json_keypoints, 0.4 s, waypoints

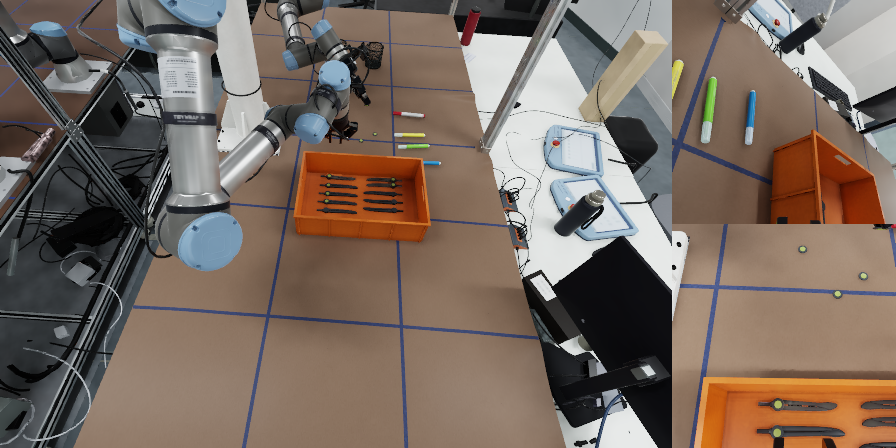R 363 -283 241, 1 33 -94, 100 0 1, 31. L 467 -29 206, 61 -59 -53, 0 -67 74, 20. Camera 394 -1140 1009, -1 56 -83, 100 6 3
{"right": {"points": [362.5, -323.2, 354.5, 338.0, -283.2, 241.2, 388.7, -283.2, 241.6]}, "left": {"points": [393.4, 42.0, 269.5, 466.6, -42.2, 221.0, 466.7, -15.8, 191.5]}}

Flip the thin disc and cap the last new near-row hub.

{"right": {"points": [388.3, -271.9, 388.7, 364.4, -175.5, 316.8, 414.7, -175.9, 317.1]}, "left": {"points": [348.2, 96.4, 325.3, 421.3, 1.0, 318.5, 421.3, 4.5, 298.7]}}
